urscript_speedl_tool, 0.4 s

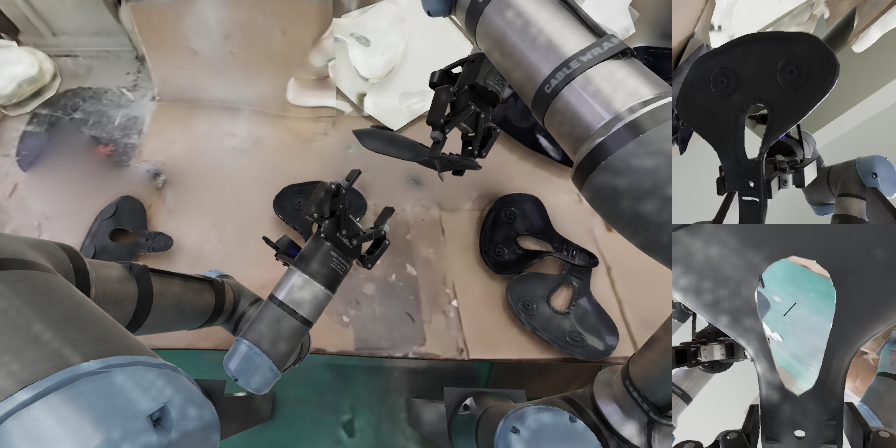R 164 437 325, -42 39 -82, 78 61 -11, 61. L 46 434 275, 56 -11 82, -60 -73 32, 86. Camera 753, -3 89 45, 100 3 0

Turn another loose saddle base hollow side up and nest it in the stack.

speedl(in_tool([-0.008, -0.055, -0.007, 0.36, 0.13, 0.22]), a=5) # right
rq_move(194) # right
speedl(in_tool([-0.002, -0.001, 0.042, -0.05, -0.08, -0.13]), a=5) # left
rq_move(6) # left
